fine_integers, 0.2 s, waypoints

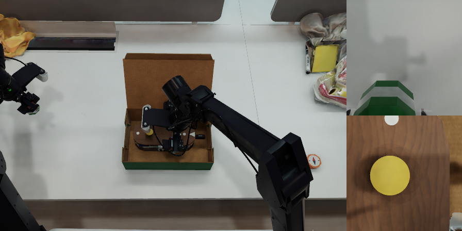R 344 20 59, 1 39 -92, 100 0 1, 76. L 406 421 113, 9 -6 -99, -56 -83 0, 40. Camera -2 -2 848, 46 -1 -89, 1 -100 1
34375,1995,5913,-20068,-20044,-4151,7589,40560,42054,11311,29661,-9168,1584,4003

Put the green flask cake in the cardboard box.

34262,1879,5896,-19971,-20124,-4111,8780,38650,38623,12309,30157,-7525,1562,2498
